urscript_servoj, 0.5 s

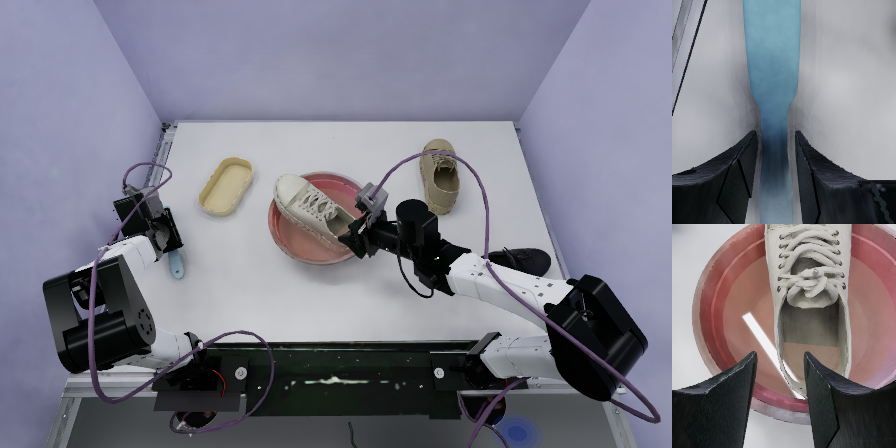R joints 39 77 36 22 -16 -1, 279 -16 145, 52 79 -31, 82 -57 -9, 35. L joints 24 86 38 -1 0 1, 317 440 32, 62 26 -74, 37 -93 -1, 29. Camera -111 12 849, 50 0 -86, 0 -100 0
servoj([0.6738, 1.3506, 0.6340, 0.3871, -0.2846, -0.0104]) # right
rq_move(150) # right
servoj([0.4114, 1.4960, 0.6636, -0.0149, 0.0021, 0.0202]) # left
rq_move(170) # left

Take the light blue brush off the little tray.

rq_move(153) # right
servoj([0.2055, 1.4729, 0.6323, 0.0515, -0.4523, 0.1416]) # left
rq_move(255) # left
